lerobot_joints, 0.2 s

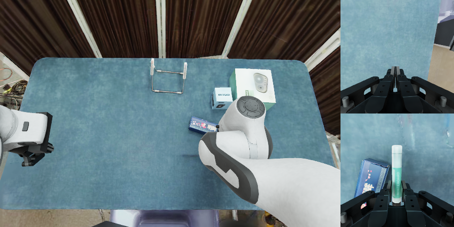R joints 11 17 3 -132 -4 149 51, 509 -124 75, 0 -2 -100, -98 -20 0, 15. L joints 16 -36 11 -155 7 120 50, 307 409 266, -1 -1 -100, -96 -29 1, 1. Camera 264 35 853, 37 8 -93, 23 -97 1
{"right_j1.pos": 10.7, "right_j2.pos": 17.0, "right_j3.pos": 3.4, "right_j4.pos": -132.4, "right_j5.pos": -4.0, "right_j6.pos": 149.1, "right_j7.pos": 50.7, "right_grip.pos": 18, "left_j1.pos": 16.4, "left_j2.pos": -35.6, "left_j3.pos": 10.5, "left_j4.pos": -155.5, "left_j5.pos": 7.0, "left_j6.pos": 119.9, "left_j7.pos": 49.6, "left_grip.pos": 1}

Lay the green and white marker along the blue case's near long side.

{"right_j1.pos": 13.8, "right_j2.pos": 15.5, "right_j3.pos": 3.9, "right_j4.pos": -133.3, "right_j5.pos": -2.0, "right_j6.pos": 148.4, "right_j7.pos": 62.3, "right_grip.pos": 0, "left_j1.pos": 16.4, "left_j2.pos": -35.6, "left_j3.pos": 10.5, "left_j4.pos": -155.5, "left_j5.pos": 7.0, "left_j6.pos": 119.9, "left_j7.pos": 49.6, "left_grip.pos": 0}
